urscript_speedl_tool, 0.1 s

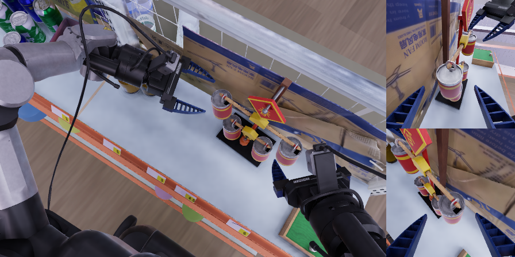R 232 624 113, -8 70 71, 98 -9 20, 85. L 29 648 285, 92 23 -30, -30 -6 -95, 84. Camera 843, 0 96 29, 100 0 0

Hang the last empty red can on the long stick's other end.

speedl(in_tool([0.000, 0.001, -0.019, 0.00, 0.00, 0.00]), a=5) # right
rq_move(42) # right
speedl(in_tool([0.002, 0.004, -0.022, 0.00, 0.00, 0.00]), a=5) # left
rq_move(43) # left
